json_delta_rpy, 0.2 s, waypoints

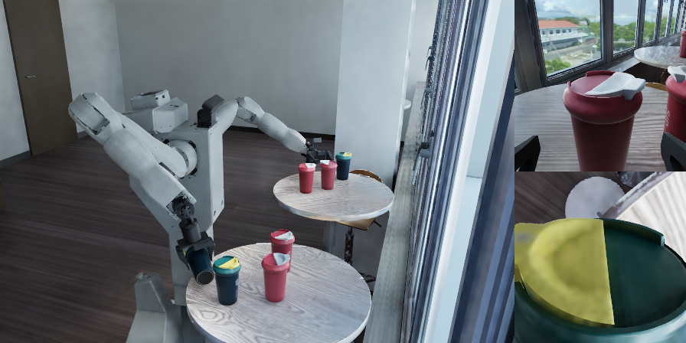R 225 -521 47, 19 5 -98, 84 51 19, 78. L 569 457 112, 45 -89 2, -89 -45 -1, 89. Base. Head 0 32. Camera 701 -1801 871, -20 92 -34, 98 21 0

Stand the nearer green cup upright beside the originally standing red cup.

{"right": {"position": {"x": 20.5, "y": 14.2, "z": 32.1}, "rotation": {"roll": 13.5, "pitch": -2.8, "yaw": -12.1}, "grip": 0.64}, "left": {"position": {"x": 0.4, "y": 0.2, "z": 0.8}, "rotation": {"roll": -0.5, "pitch": -0.5, "yaw": 0.2}, "grip": 1.00}}
